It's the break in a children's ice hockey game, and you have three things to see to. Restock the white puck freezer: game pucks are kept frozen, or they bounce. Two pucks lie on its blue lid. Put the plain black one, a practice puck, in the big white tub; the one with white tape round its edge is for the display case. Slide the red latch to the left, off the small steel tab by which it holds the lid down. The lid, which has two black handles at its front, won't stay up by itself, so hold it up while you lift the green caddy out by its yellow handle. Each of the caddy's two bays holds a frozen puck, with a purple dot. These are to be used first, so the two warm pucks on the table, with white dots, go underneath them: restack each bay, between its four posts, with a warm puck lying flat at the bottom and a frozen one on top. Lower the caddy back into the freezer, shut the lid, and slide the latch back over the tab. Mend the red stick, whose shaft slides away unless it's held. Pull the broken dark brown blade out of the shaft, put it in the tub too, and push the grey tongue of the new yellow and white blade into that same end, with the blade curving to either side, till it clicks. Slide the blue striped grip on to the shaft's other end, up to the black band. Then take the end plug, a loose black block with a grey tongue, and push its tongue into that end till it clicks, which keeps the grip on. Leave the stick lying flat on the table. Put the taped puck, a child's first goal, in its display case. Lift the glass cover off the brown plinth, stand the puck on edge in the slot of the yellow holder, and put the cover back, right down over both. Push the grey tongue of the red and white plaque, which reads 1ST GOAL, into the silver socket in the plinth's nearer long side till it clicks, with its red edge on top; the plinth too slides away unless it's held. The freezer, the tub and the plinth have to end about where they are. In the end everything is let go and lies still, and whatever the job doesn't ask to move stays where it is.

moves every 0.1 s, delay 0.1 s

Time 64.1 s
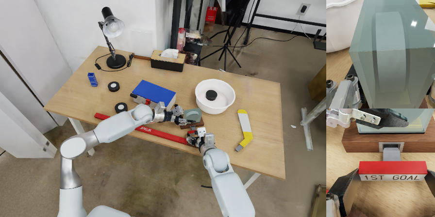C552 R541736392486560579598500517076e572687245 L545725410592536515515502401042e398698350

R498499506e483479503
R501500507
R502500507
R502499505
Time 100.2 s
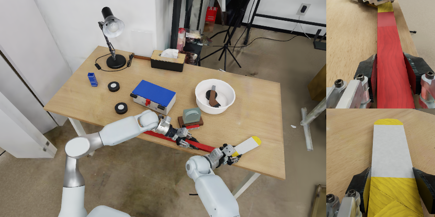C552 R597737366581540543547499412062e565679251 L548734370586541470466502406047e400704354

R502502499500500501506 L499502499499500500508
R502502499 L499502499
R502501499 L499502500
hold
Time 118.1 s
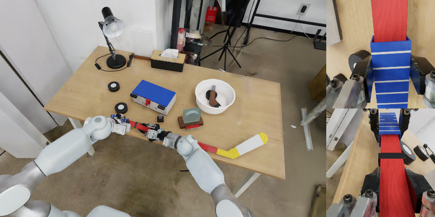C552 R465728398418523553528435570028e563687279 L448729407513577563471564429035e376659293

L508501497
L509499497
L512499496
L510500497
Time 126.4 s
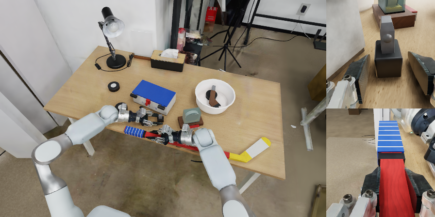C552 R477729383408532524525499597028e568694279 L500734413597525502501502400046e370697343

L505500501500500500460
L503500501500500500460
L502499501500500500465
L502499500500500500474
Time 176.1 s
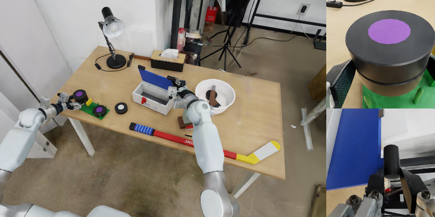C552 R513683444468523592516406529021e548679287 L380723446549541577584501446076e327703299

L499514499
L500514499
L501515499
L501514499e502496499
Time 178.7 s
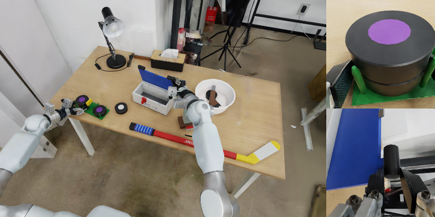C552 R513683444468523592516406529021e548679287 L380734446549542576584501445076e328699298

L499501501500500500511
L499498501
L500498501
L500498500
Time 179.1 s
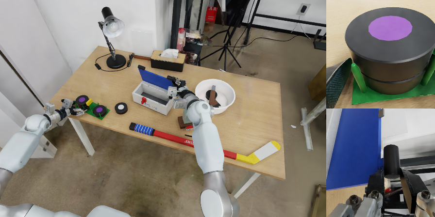C552 R513683444468523592516406529021e548679287 L380735446549543576584502445087e328699296

hold
L489486484
L479472467
L495471466501498500500
L515482471501497500500
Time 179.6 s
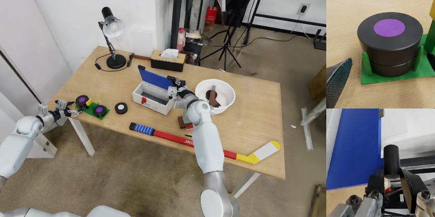C552 R513683444468523592516406529021e548679287 L374726437547542577585502447087e327698289

L525491474500498500500
L528496480499497500500e510479482
L534498484499496501500e514475487
L536503485499497502500
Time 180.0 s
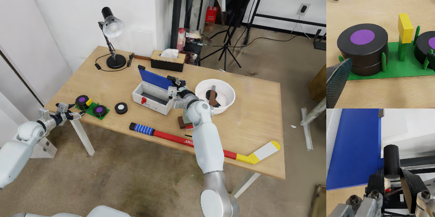C552 R513683444468523592516406529021e548679287 L385722429543542580588501452087e328694281

L527506488
L522503490500499500500
L519499492500497500500e510486495
L521499491e512484495
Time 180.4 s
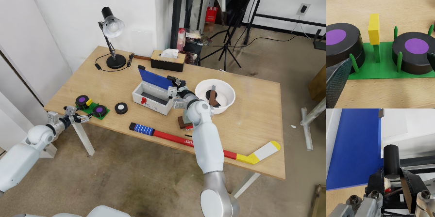C552 R513683444468523592516406529021e548679287 L394723425541542581589501455087e331690279

L515501493
L511504495499499500500
L510501496
L510501496500499501500
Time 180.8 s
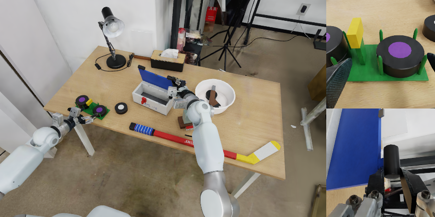C552 R513683444468523592516406529021e548679287 L399723423540543581590501456087e333686278

L508501496
L508502496
L508502497500499500500
L506501498e506493499
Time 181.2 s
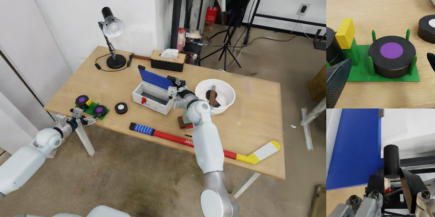C552 R513683444468523592516406529021e548679287 L402723422538542582590502457087e334685278

L504502498e505494499
L501502499
L500503499
L500502500
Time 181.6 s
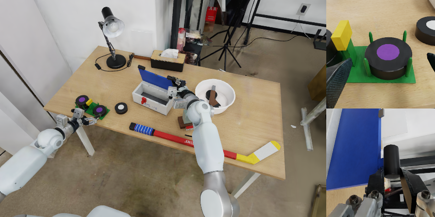C552 R513683444468523592516406529021e548679287 L402723422538542582590502457087e335684278

L500502500
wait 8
L504509507
L506516513
L506518514
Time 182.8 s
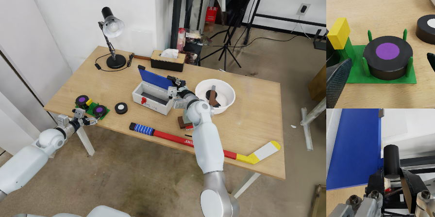C552 R513683444468523592516406529021e548679287 L404727424538543582590502457087e336683280

L505513512
L503507508
L502505507
L502503507
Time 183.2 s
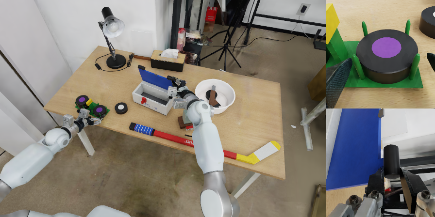C552 R513683444468523592516406529021e548679287 L406731427538543582590502457087e336684285

L502504507
L501504507
L501503507
L501503507
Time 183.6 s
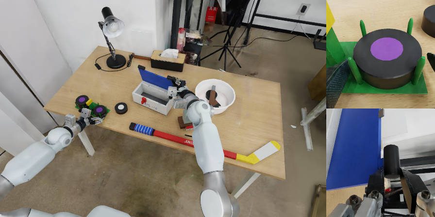C552 R513683444468523592516406529021e548679287 L407733430538543582590502457087e337684289

L501503506
L500501504500500500460e497505505
L500499502500500500460e496505502
L499497502501500500460
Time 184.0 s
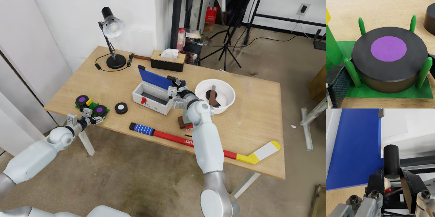C552 R513683444468523592516406529021e548679287 L407734431538543582590502457076e337684290

L500498501501500500460
L500499501500500499460
L500499501500500499460
hold
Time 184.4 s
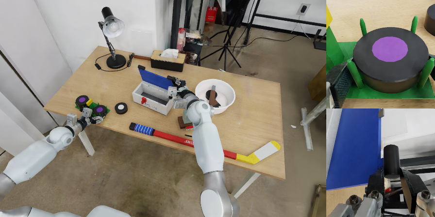C552 R513683444468523592516406529021e548679287 L407734431538543582590501457076e336685290

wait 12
L500490500
L500480500
L499463501
L499453501
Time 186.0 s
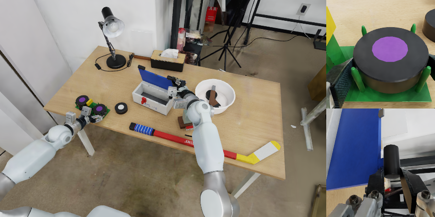C552 R513683444468523592516406529021e548679287 L407729431539544581590501457076e338683290

L511459504502494500490
L524471506502488500490
L523490502500493502490
L525504502499493502490e519487514
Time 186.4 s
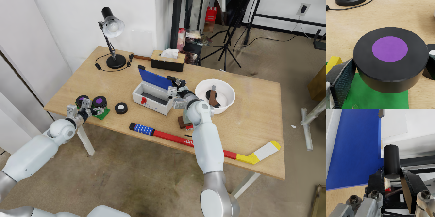C552 R513683444468523592516406529021e548679287 L414715433531542585594502466076e346675290

L527508506499487500490e525486523
L532508502499490501490
L530509502499491501490
L526508505500489501490e525494528
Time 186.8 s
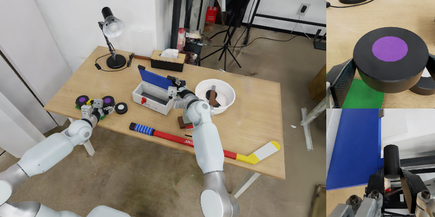C552 R513683444468523592516406529021e548679287 L423718435516543589598500483076e355671298

L528507504500490501490e521499532
L518505502500494500490
L512506502500496500490
L509508502500496500490e501509521
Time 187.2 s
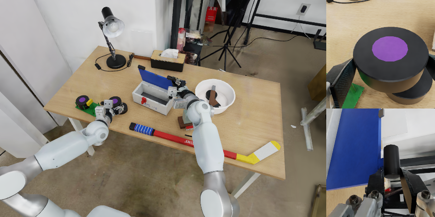C552 R513683444468523592516406529021e548679287 L431720436506543590600501493076e362670307

L510510502500496501490e498514525
L508509501499497500490
L507507501500498500490
L505504501500497500490e498511516
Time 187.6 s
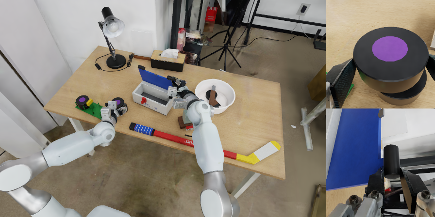C552 R513683444468523592516406529021e548679287 L434723437502543590600501497076e363673314

L505506501e495515520
L506507501500498499490
L505506501
L504503500e499508510
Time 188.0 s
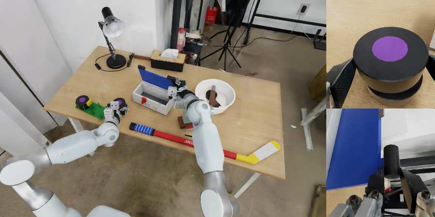C552 R513683444468523592516406529021e548679287 L436725438499543590600501500076e363676319

Le496508508
hold
hold
hold
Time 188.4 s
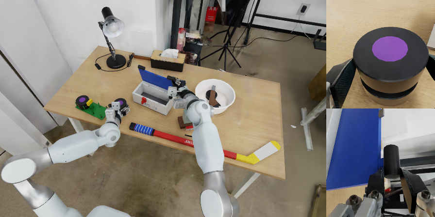C552 R513683444468523592516406529021e548679287 L436726438499543590600501501076e362678321

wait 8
L500507499
L500513499
L500513499e494514512
L499510499e491517514
L501508499
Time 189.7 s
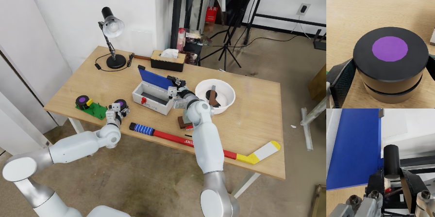C552 R513683444468523592516406529021e548679287 L436728438499542591600501501076e361680323

L502506499499500500514
L501503499499500500513
L501503499499500500511
L501502500
